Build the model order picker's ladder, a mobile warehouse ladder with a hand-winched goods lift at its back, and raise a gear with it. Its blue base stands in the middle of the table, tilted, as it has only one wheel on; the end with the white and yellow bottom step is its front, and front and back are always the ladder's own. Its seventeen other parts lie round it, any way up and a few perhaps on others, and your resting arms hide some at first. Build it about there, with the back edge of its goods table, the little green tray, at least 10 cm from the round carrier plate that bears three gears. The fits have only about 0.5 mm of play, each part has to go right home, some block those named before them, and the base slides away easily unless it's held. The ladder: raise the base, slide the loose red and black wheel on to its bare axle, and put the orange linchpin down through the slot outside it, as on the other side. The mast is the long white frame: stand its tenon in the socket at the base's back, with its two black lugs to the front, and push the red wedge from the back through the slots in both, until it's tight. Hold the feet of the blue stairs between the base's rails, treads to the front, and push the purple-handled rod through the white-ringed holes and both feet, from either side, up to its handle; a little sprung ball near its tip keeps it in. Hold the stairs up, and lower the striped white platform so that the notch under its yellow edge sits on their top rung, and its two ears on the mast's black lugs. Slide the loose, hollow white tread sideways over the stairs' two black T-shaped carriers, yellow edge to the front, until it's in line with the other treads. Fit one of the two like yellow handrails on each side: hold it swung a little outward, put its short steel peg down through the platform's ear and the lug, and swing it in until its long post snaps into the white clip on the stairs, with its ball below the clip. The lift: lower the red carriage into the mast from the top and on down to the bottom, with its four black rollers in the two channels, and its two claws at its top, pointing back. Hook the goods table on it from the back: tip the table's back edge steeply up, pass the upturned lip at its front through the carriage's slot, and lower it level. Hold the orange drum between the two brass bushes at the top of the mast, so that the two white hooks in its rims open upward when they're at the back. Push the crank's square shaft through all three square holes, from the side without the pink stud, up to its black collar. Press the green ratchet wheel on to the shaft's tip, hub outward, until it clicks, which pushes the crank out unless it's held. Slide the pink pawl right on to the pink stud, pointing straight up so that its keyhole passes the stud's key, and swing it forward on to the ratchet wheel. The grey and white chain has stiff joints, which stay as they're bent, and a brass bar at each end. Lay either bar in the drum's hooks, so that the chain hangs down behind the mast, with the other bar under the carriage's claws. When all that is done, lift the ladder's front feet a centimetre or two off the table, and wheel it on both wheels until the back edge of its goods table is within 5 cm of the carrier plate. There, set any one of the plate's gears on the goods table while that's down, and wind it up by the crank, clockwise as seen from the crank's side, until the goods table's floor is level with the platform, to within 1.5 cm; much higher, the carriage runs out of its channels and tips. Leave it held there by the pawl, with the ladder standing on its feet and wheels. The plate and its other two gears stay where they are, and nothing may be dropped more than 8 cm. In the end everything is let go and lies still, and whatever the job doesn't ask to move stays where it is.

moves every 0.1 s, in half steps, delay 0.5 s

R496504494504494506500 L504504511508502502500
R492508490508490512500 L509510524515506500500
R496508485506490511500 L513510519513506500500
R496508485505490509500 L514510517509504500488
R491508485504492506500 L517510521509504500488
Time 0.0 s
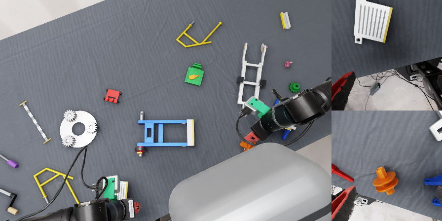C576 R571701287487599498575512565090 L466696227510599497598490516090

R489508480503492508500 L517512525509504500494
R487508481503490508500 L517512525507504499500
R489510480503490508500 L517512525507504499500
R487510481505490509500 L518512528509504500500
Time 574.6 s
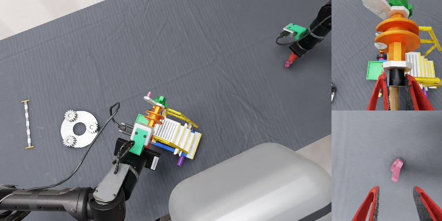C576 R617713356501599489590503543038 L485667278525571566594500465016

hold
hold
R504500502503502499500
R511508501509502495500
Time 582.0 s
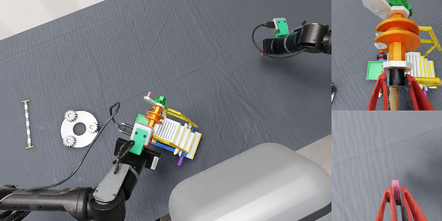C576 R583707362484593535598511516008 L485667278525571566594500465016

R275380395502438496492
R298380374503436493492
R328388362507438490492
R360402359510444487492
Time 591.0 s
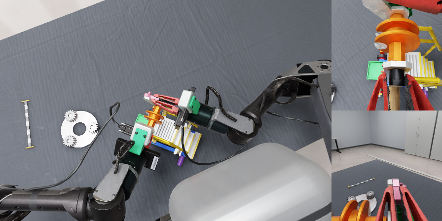C576 R490658301407498536536501593008 L485667278525571566594500465016

R504504502500502500505 L502500496499500502514
L503500493
R508500497 L502496490
R515494496 L500494491
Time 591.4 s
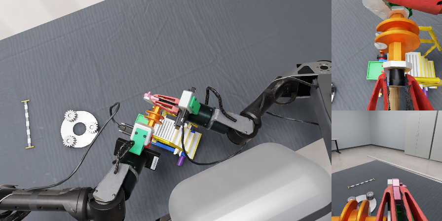C576 R490658301407497536536501593012 L485667278524571566594500465019

R519492493 L499492493
R517494497 L498490490
R515496496 L497488488
R515496496 L494486489
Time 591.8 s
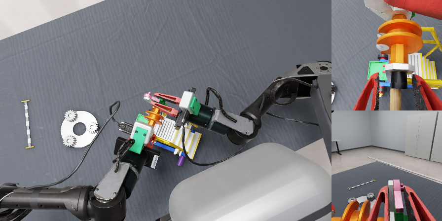C576 R490658301407496536536501593018 L485667278524571566594501465033

R514496498 L493486490
R512498499 L495488491
R512498499 L495488491
R510498498 L497490492
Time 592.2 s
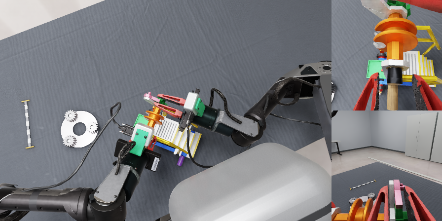C576 R493656299407496536536501593018 L485666277524571566594501465033

R510498498 L496490494
R507498499 L496492494
R505500498 L498494495
R504498500501500498540 L497496497
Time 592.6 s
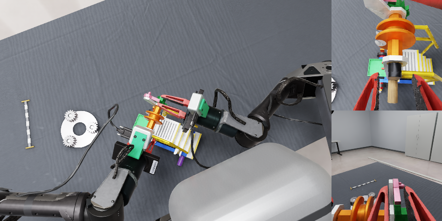C576 R495655299407496536536501593018 L485664275524571566594501465033

R504496502499500497540
R502494501500500500540
R501490503502502501538
R502492501502500501526
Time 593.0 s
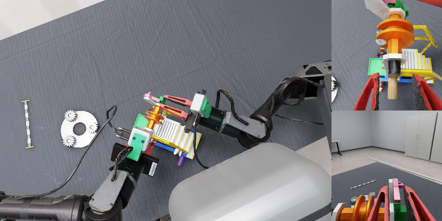C576 R496655298407496536536501593018 L484663274524571566594501465033

R500490500502500501511
R500490500
R500490500
R500492500
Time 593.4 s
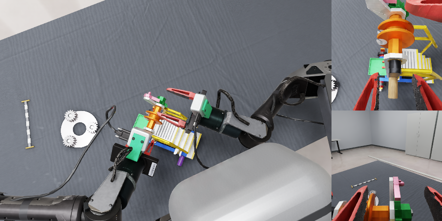C576 R496655298407498536536502593078 L484663274524571566594501465033

R500492500
R500492500
R500490500
R501492498
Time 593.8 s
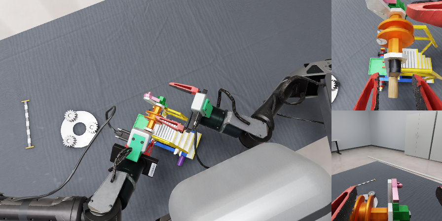C576 R496654298407497536536501593089 L484662274524571566594501465033

R499494497
R498496499
hold
hold
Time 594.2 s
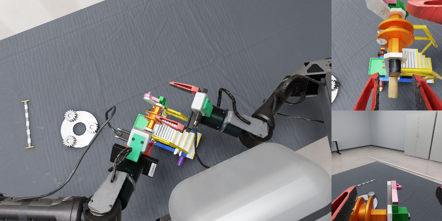C576 R496653299407497537537501593089 L484662274524571566594501465033

L486500507497498501500
L451494520490492502500
L420482531487484500500
L423474533493482497500
L456482519499488497500
L481494507
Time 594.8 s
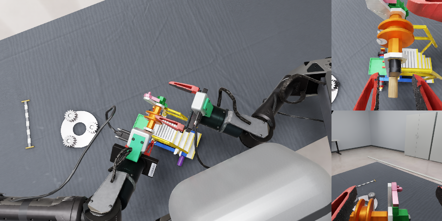C576 R496652299407497537537501593089 L484663274524572565593501464033

L495498502
hold
L498498504
hold
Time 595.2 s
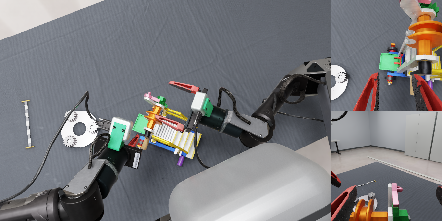C576 R496652299407497537537501593089 L472660278520576562596498472033

hold
L498502505
L490506517498498499500
L477514531496494498500
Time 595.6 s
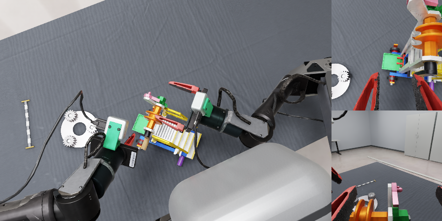C576 R496652299407497537537501593089 L472660278520576562596498472033

L461524546494490495500
L447536557490488493500
L431546565488486492500
L414558568489484491500
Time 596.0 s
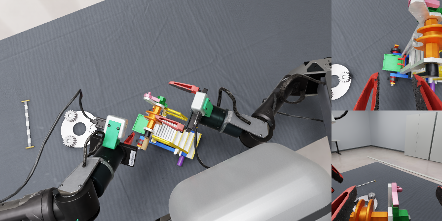C576 R496652299407497537537501593089 L471660280519576562596498472033

L397570567489480491500
L377584558488478492500
L363596549487476494500
L350606535488474497500
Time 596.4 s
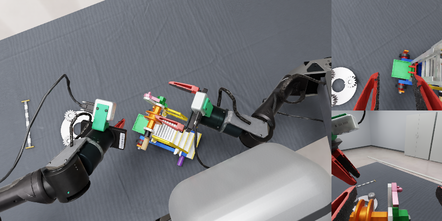C576 R496652299407497537537501593089 L461664291518578560597494478033

L342612518487474499500
L336616498489476499500
L335616481490476502500
L339616462489474504500
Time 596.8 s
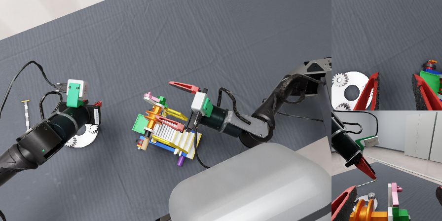C576 R496652299407497537537501593089 L439677305514581558599490490033

L350608449489476506500
L365598440488480508500
L383584438490482508500
L408568442492486507500
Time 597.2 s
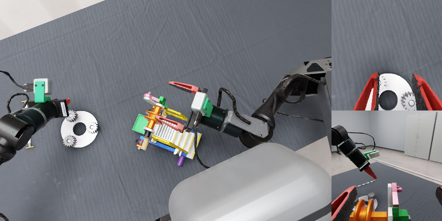C576 R496652299407497537537501593089 L407696308505583555599491505033

L433552449493490506500
L459534466495494502500
L484518482
L497510492
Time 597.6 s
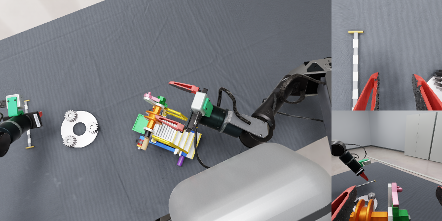C576 R496652299407497537537501593089 L379713299493586551598497519033

L502508496
L503508497
L502506495
L502506495
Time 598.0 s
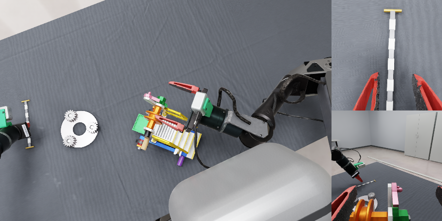C576 R496652299407497537537501593089 L369719293488587548597501523033

L502506496
L501504498
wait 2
R512518492496502494500
R542560475491504481500
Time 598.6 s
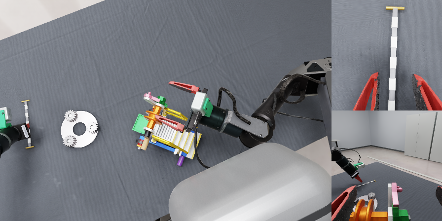C576 R496652299407497537537501593089 L369720292488587547597500523033

R581610447483506466500
R614640425476506452500
R628632409475502449500
R615600412479498455500
R581564438483496470500
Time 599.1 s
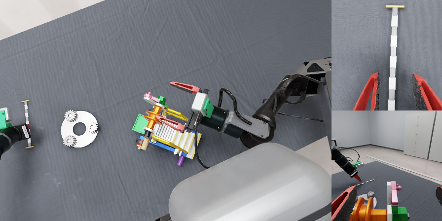C576 R499655296407502537537499593089 L370720292488587547597500523033

R535528472491498487500
R512510497
hold
hold
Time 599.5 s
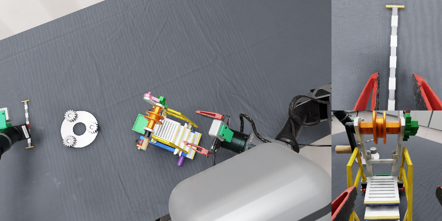C576 R521680280414537537539499592089 L370720292488587547597500523033

hold
hold
R496518498
R488560501497502497500
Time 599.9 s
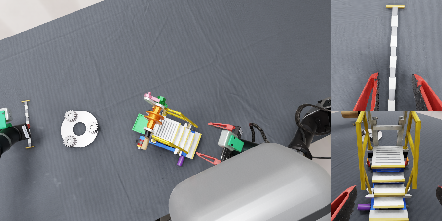C576 R526683277417543535538500592089 L370720292488587547597500523033

R488614503495502491500
R496650498494500489500
R512652492495498487500
R519612493497500488500
R512552497499500493500
R503512499
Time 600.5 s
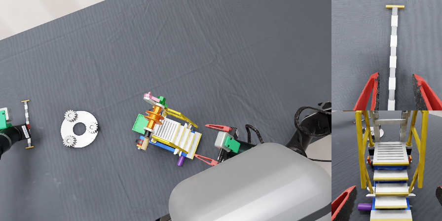C576 R523693277417544533537501593089 L370720292488587547597500523033

R502504501
hold
R502504501
R502504501
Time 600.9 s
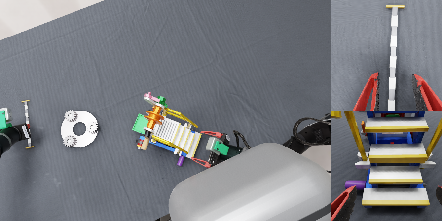C576 R525714276419550531536501593089 L370720292488587547597500523033

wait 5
L502500501
R500498500 L504500502
R492504503 L501508507500500500506
R486508507 L498516510500500500506
